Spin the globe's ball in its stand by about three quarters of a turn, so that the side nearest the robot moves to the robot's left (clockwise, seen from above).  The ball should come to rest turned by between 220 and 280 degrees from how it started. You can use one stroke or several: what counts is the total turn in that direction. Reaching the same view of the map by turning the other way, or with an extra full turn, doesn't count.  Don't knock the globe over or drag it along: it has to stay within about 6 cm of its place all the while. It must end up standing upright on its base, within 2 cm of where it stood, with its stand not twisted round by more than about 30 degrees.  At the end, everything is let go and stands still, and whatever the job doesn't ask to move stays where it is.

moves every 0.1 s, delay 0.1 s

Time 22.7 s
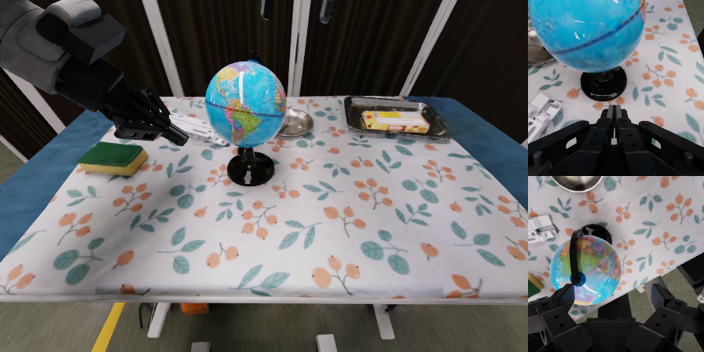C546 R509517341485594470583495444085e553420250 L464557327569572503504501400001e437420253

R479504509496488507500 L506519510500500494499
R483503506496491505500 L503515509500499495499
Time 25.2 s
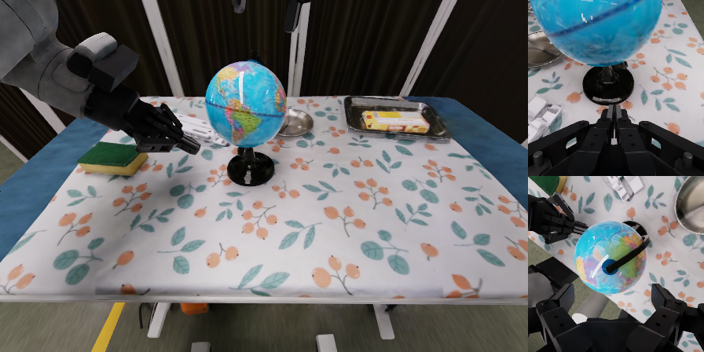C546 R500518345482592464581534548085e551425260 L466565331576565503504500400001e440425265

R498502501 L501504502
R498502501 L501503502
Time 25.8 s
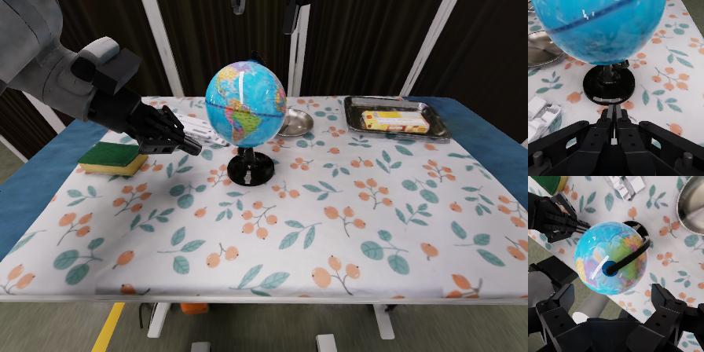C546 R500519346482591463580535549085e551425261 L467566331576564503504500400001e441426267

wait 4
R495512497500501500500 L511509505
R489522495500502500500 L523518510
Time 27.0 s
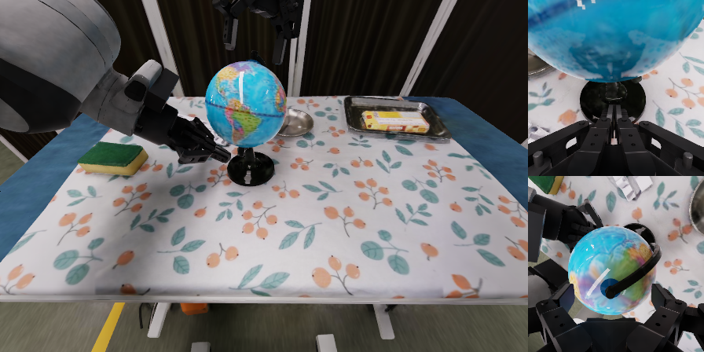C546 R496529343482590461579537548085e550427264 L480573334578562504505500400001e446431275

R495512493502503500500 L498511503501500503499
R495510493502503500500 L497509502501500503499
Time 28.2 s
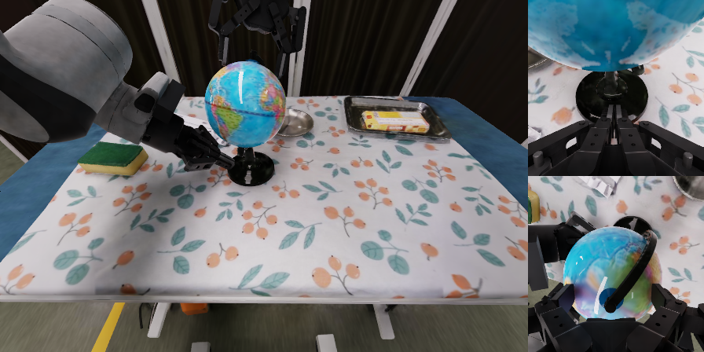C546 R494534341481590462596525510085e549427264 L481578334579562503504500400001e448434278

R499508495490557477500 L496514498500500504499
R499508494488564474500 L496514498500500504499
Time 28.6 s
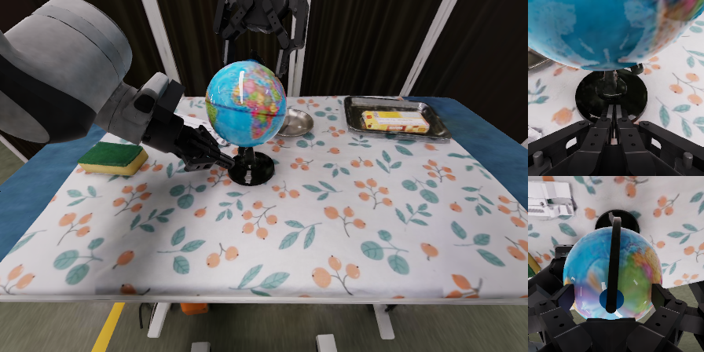C546 R494534341481590462592503461085e548427264 L481578334579562504504500400001e448434278

R498508493490557476500 L496514498499500504499
R499508493488564473500 L496514497499500504499
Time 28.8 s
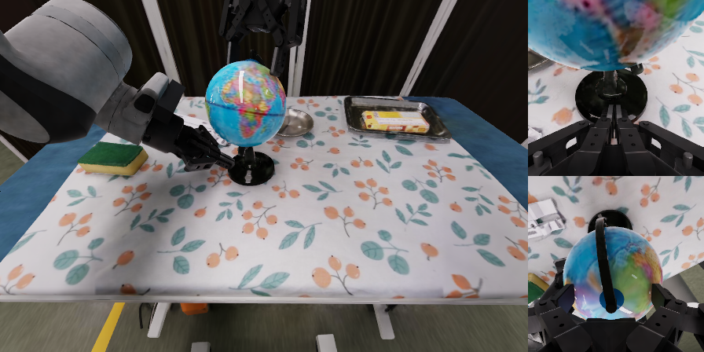C546 R494534341481591462575489435085e548427264 L481578334579562504504500400001e448434278

R499508493491549480500 L496514497499500504499
R499508493490551479500 L496514497499500504499
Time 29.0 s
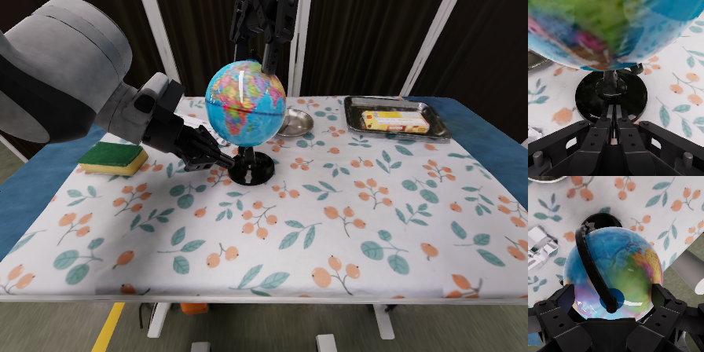C546 R494534341481591462550476417085e547427264 L481578334579562504504500400001e448434278

R499508493492543483500 L496514497499500504499
R499508493493538485500 L496514497499500504499
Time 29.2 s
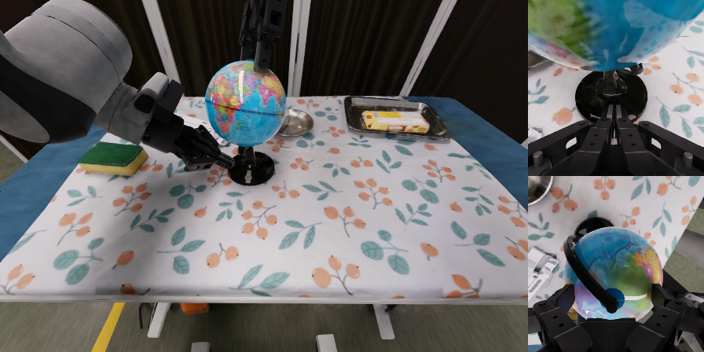C546 R494534341481591462533470410085e547427263 L481578334579562504504500400001e448434278

R501495498496524490500 L496514497499500504499
R503485502498514494500 L496514497499500504499
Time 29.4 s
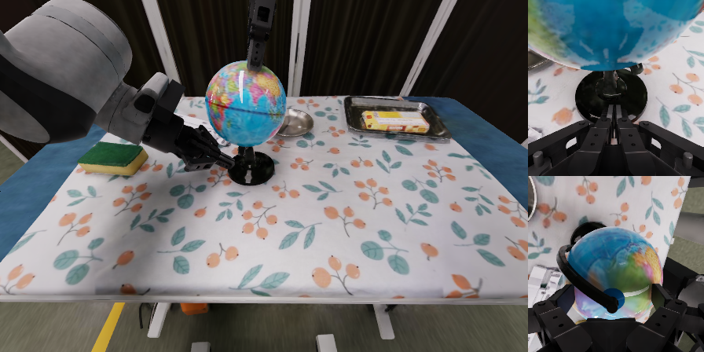C546 R494534341481591462508463407085e547427263 L481578334579561504504500400001e448434278

R505477506500507497500 L496514497499500504499
R504478505500505498500 L496514497499500504499
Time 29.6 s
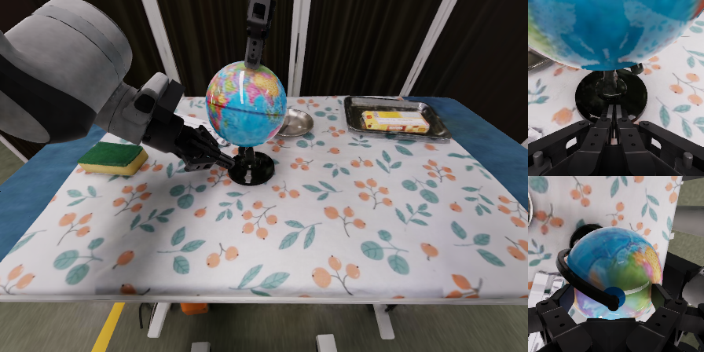C546 R494534342481591462502462408085e546427263 L481578334579561504504500400001e448434278

R503484502502496501500 L496514497499500504499
R502491498504488505500 L496514497499500504499
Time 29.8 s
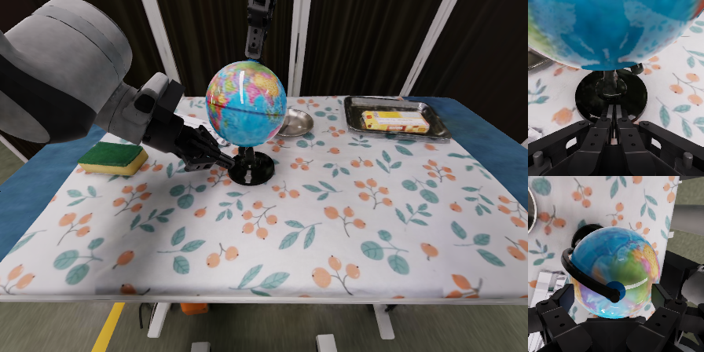C546 R495530343480590462501462408085e547427263 L481578334579561504504500400001e448434278

R502496496508467513500 L496514497499500504499
R502497495512450520500 L496514497499500504499
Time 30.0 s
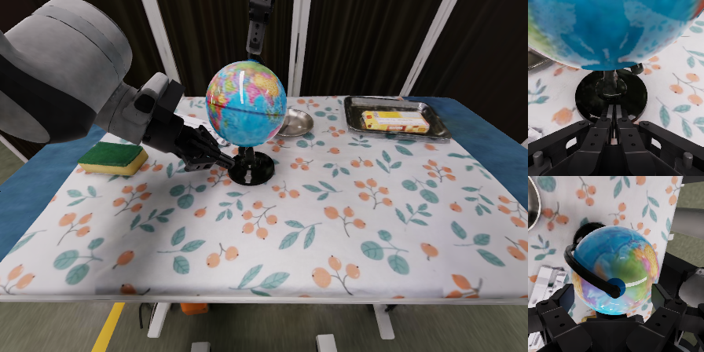C546 R495529344480591462510464407085e547427263 L481578334579561504504500400001e448434278

R503497495514438524500 L496514497499500504499
R504497496515436525500 L496514497499500504499
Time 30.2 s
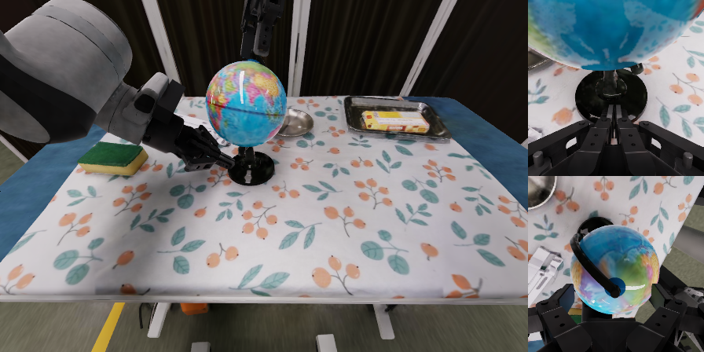C546 R495529344480590462530469410085e547427263 L481578334579561504504500400001e448434278

R505498496511453518500 L496514497499500504499
R506498497512452518500 L496514497499500504499
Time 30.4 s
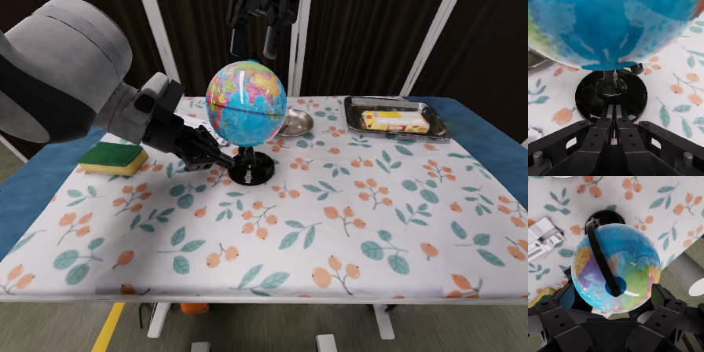C546 R494529344479590462568485428085e547427264 L481578334579561504504500400001e448434278

R506499497514445520500 L496514497499500504499
R506499496516436524500 L496514497499500504499
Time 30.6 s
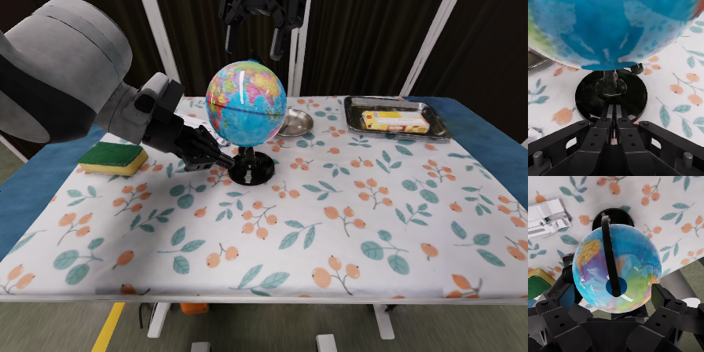C546 R494529344479590462584497446085e548427264 L481578334579561504504500400001e448434278

R506500497516435524500 L496514497499500504499
R507501497513452517500 L496514497499500504499
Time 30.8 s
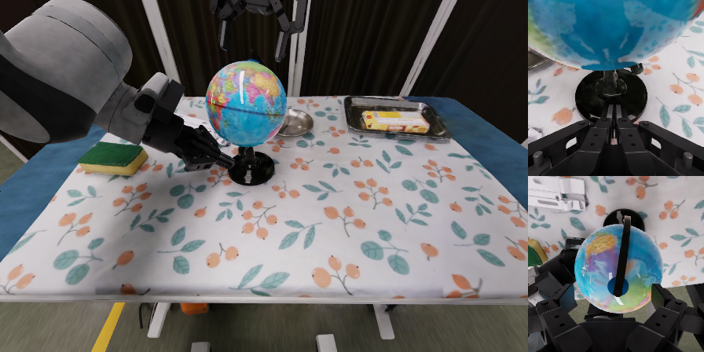C546 R494528343478590462596513476085e549427264 L481578334579561504504500400001e448434278

R508501497513450517500 L496514497499500504499
R508502497515445519500 L496514497499500504499
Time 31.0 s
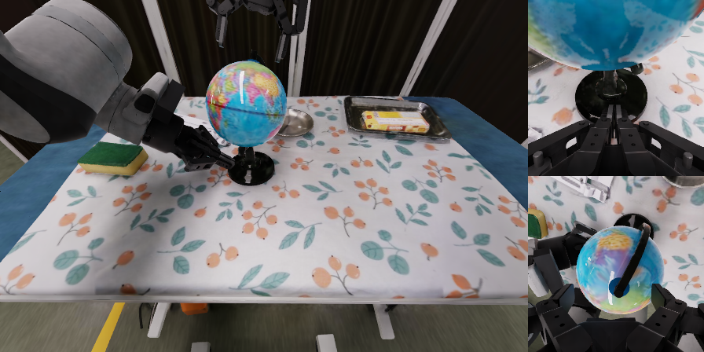C546 R494528343478589461597524499085e549427264 L481578334579561504504500400001e448434278

R506508495512457514500 L496514497499500504499
R505513493508475506500 L496514497499500504499
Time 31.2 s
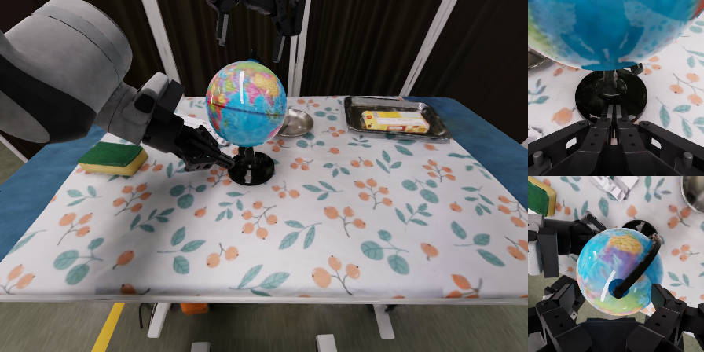C546 R494528343478589461588535531085e550427264 L481578334579561504504500400001e448434278

R505514493505489500500 L496514497499500504499
R504516494504495498500 L496514497499500504499
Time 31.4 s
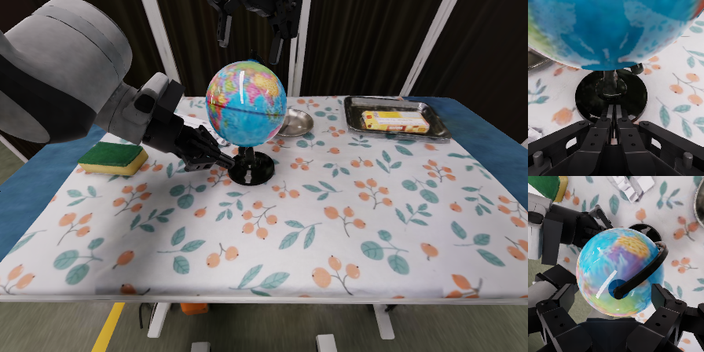C546 R494529343478589461582539543085e550427264 L481578334579561504504500400001e448434278

R504515495504497497500 L496514497499500504499
R505513496504498497500 L496514497499500504499
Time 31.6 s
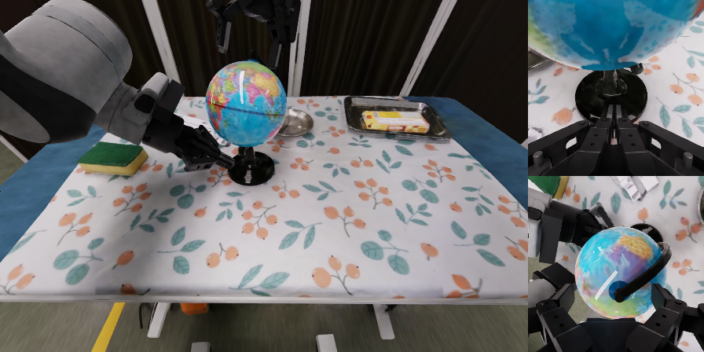C546 R493530342478589461581539544085e550427264 L481578334579561504504500400001e448434278

R505513497503499497500 L496514497499500504499
R505513497503499497500 L496514497499500504499
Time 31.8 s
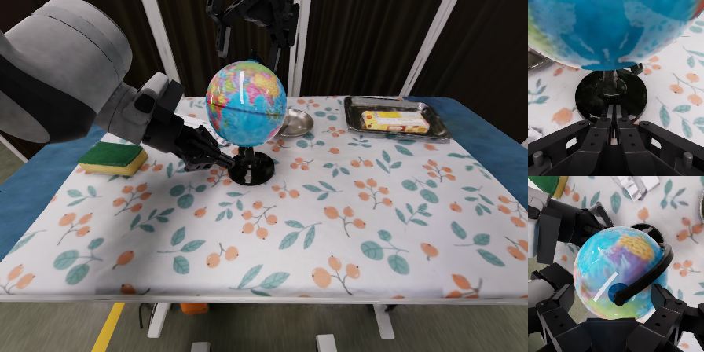C546 R493531341478589461580539545085e550427264 L481578334579561504504500400001e448434278

R505513496503499497500 L496514497499500504499
R504515495503499497500 L496514497499500504499
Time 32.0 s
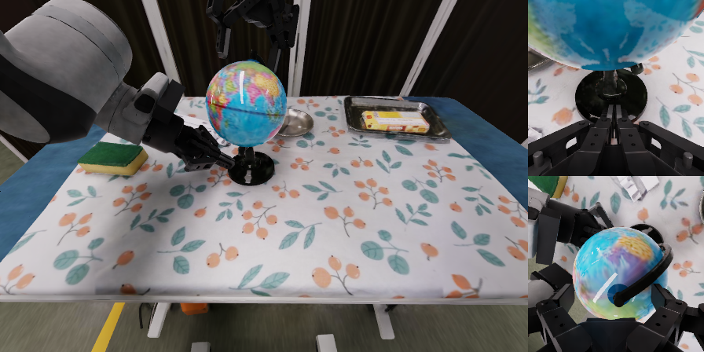C546 R493532341478590461580539545085e550427264 L481578334579561504504500400001e448434278

R504516494503499497500 L496514497499500504499
R504515494502498497500 L496514497499500504499
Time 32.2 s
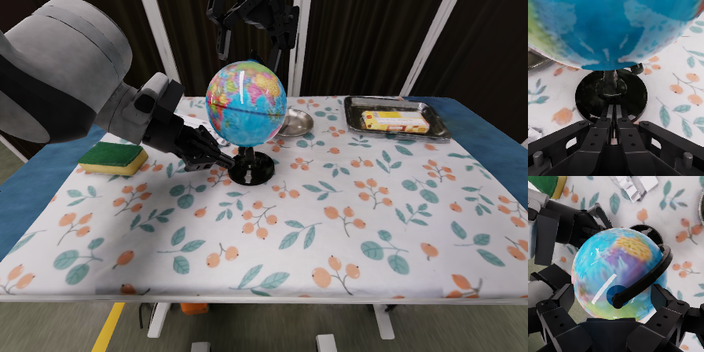C546 R493533341478590462581539545085e550427264 L481578334579561504504500400001e448434278

R503513494502498497500 L496514497499500504499
R503511495502498497500 L496514497499500504499
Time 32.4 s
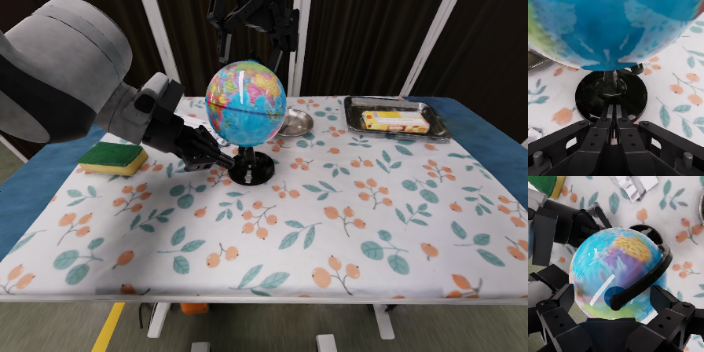C546 R493533341478590462581539545085e550427264 L481578334579561504504500400001e448434278

R503510496502499497500 L496514497499500504499
R503509496502499497500 L496514497499500504499
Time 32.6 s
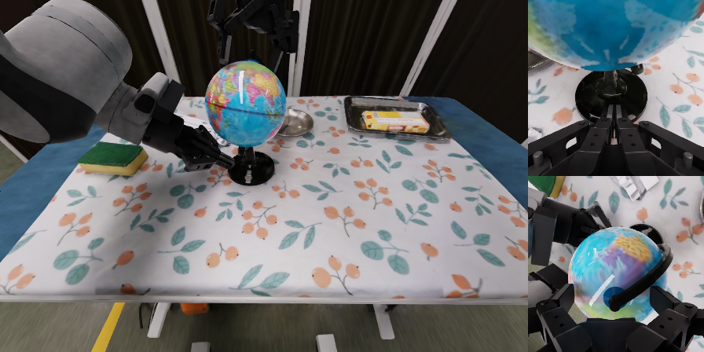C546 R493534341478590461580539545085e550427264 L481578334579561504504500400001e448434278

R503509496502499497500 L496514497499500504499
R503509496502499497500 L496514497499500504499
R503509496502499497500 L496514497499500504499
R503509496498520488500 L496514497499500504499
R503508496493542480500 L496514497499500504499
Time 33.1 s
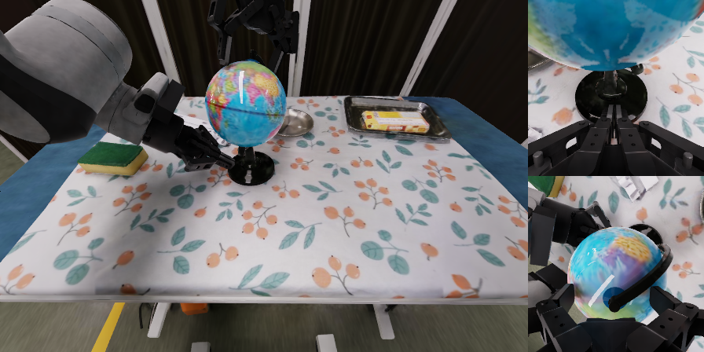C546 R493534341479590462582538544085e550427264 L481578334579561504504500400001e448434278

R502506496489557474500 L496514497499500504499
R503505496492545479500 L496514497499500504499
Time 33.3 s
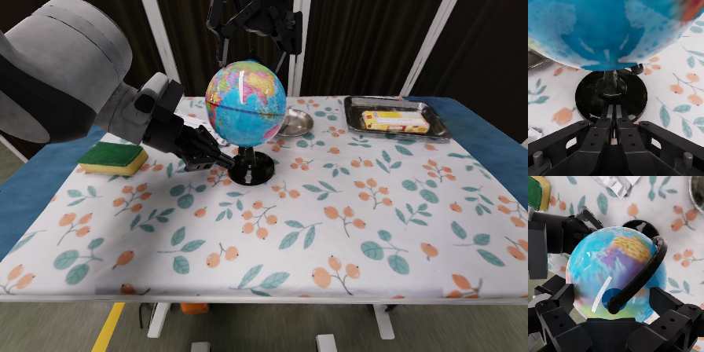C546 R493535341479590462589533531085e550427264 L481578334579561504504500400001e448434278

R503505496491548478500 L496514497499500504499
R503505495489555476500 L496514497499500504499
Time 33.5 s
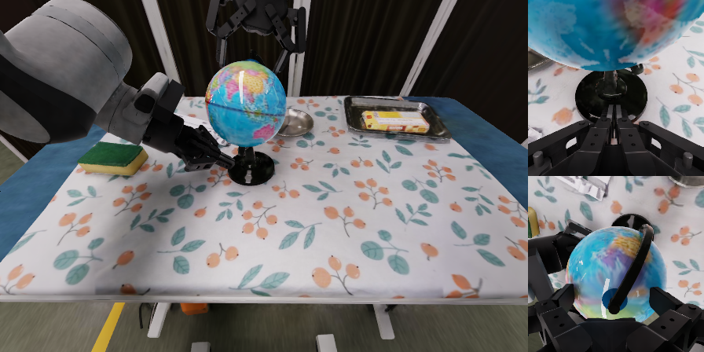C546 R493535341480590463597523503085e549427264 L481578334579561504504500400001e448434278

R503505495487563473500 L496514497499500504499
R503505494490548480500 L496514497499500504499
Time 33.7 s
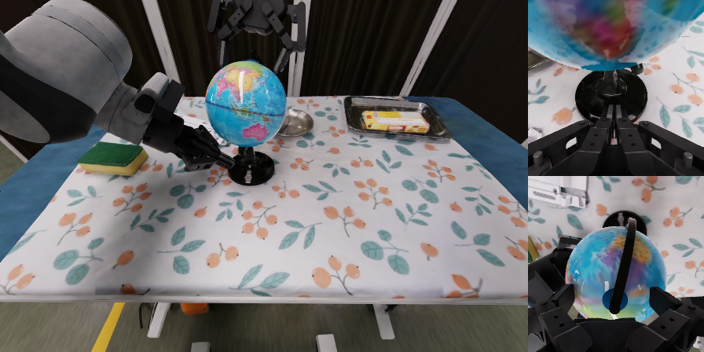C546 R493535341480591463595508469085e548427264 L481578334579561504504500400001e448434278

R502505494489550479500 L496514497499500504499
R502505493488556477500 L496514497499500504499
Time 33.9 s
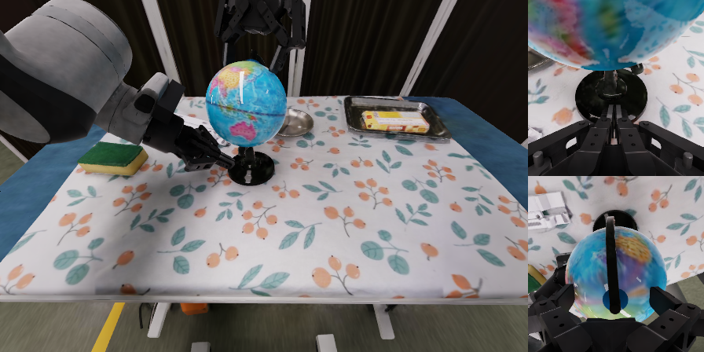C546 R493535341481591464583495445085e548427264 L481578334579561504504500400001e448434278

R502504493486564474500 L496514497499500504499
R502504493489549481500 L496514497499500504499
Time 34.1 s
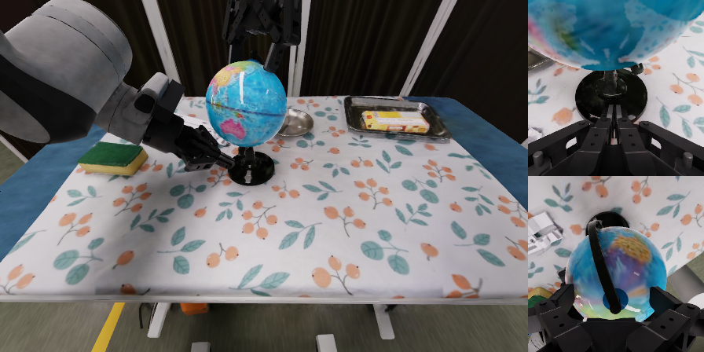C546 R494535342481591464563483424085e547427263 L481578334579561504504500400001e448434278

R501504492488551480500 L496514497499500504499
R501504492490544484500 L496514497499500504499
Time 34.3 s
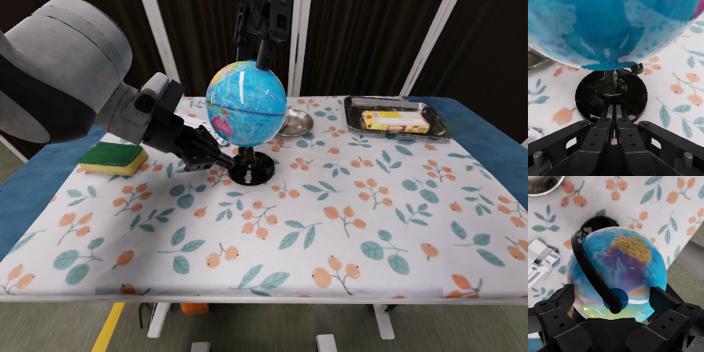C546 R494535342482592464538473412085e547427263 L481578334579561504504500400001e448434278

R500504492491538486500 L496514497499500504499
R503490497494524492500 L496514497499500504499
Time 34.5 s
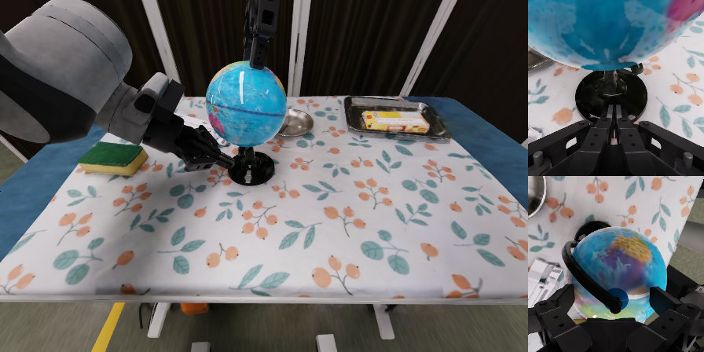C546 R494535342482592464520468407085e547427263 L481578334579561504504500400001e448434278

R505476503496514496500 L496514497499500504499
R506472504497508499500 L496514497499500504499
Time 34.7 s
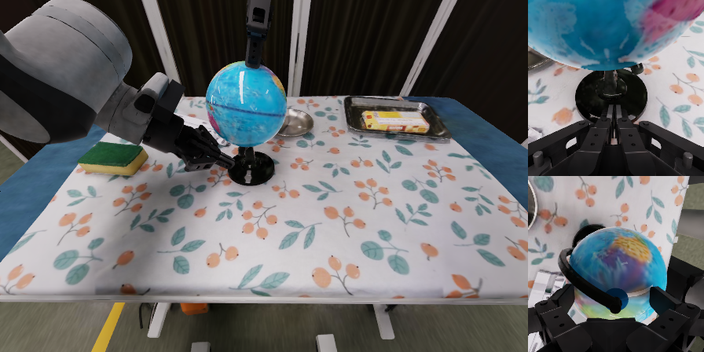C546 R494535342482592464503464407085e547427263 L481578334579561504504500400001e448434278

R507460510498505500500 L495498500499500504499
R508450514499504500500 L494482502499500504499
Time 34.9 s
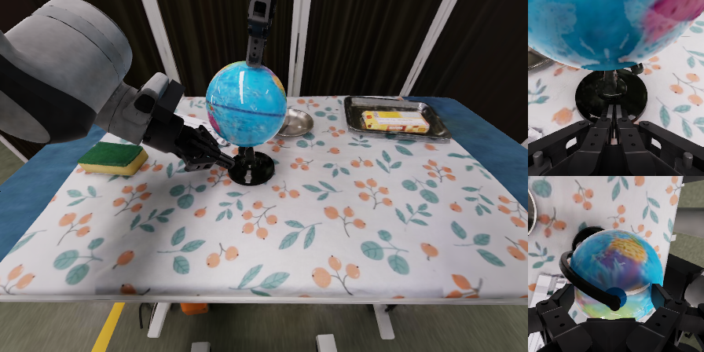C546 R495532343482591463501463407085e547427263 L481578334579561504504500400001e448434278

R506454513499504500500 L482472501499500504540
R506461511500503500500 L471464500499500504540
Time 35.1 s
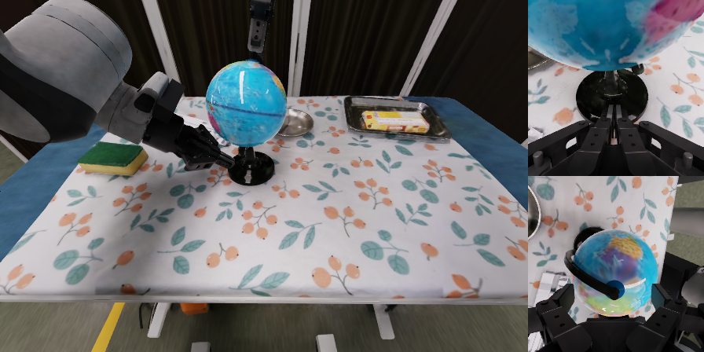C546 R496527345482591463500462407085e547427263 L481577335579562504505501400001e447434278

R505471507 L463460497499500504540
R504481503 L468466493499500503540
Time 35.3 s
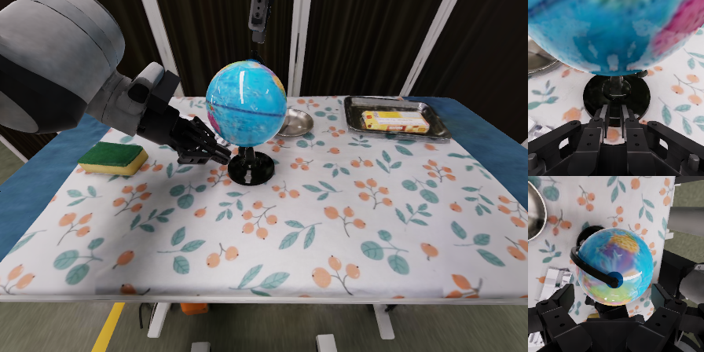C546 R497522347481591463500463407085e548427263 L478574337578563504505501400021e446432276

R504486501 L472469487498500502540
R504489500 L478473483497501501540
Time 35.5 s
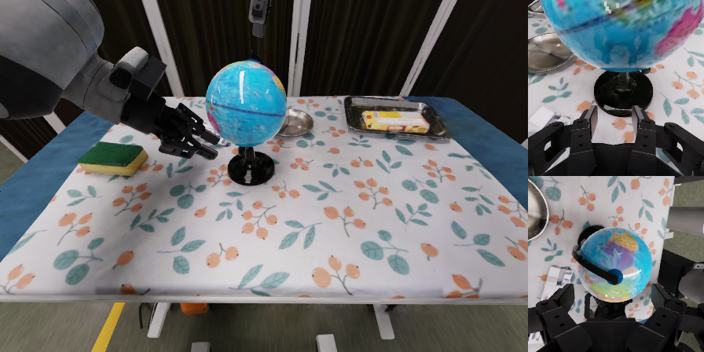C546 R497521347481591463500463407085e548427263 L473569338577563506505502400047e443430273

R504490499 L480476482497501501532
R504490500499503499500 L482477484497501501519
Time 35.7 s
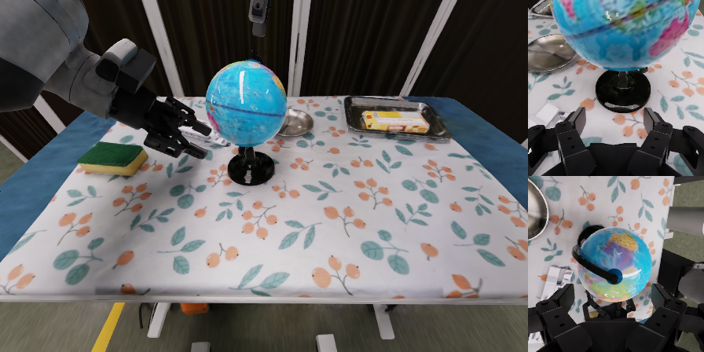C546 R497520347481591463500463407085e548427263 L470567338577563506505502400072e442428271

R504490500499503499500 L484479484497501501506
R504490500 L487481484497501501500
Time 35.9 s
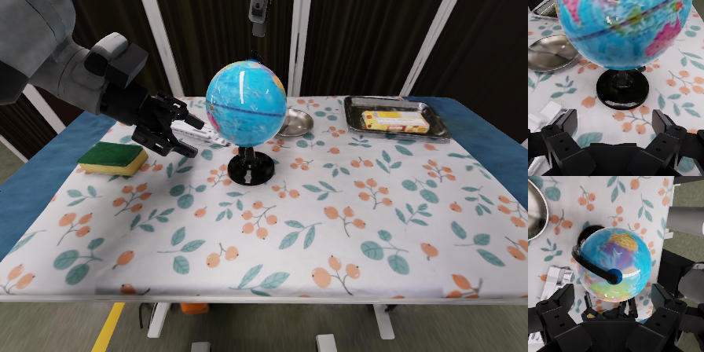C546 R497520347481591463500462407085e548427263 L468565338577563506506502400085e441427269

R504490500 L488482485497501501500
R503490500 L489484484497501501500
